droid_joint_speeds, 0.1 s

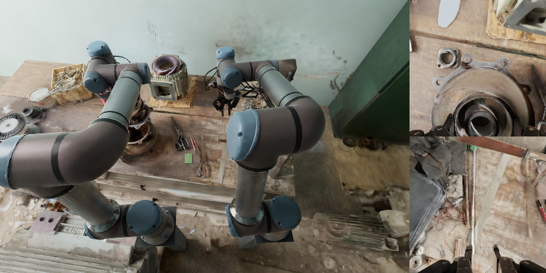R joints 95 -73 95 -97 -91 -4, 501 -81 143, -25 -4 -97, -16 99 0, 28. L joints 92 -82 98 -104 -93 183, 516 388 208, -4 -5 -100, -1 -100 5, 72. Camera -160 26 1009, 52 0 -85, -3 -100 -2

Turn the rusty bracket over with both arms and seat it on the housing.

[0.00, 0.00, 0.00, 0.00, 0.00, 0.00, 0.68, 0.00, 0.00, 0.01, -0.02, 0.00, 0.00, 0.64]
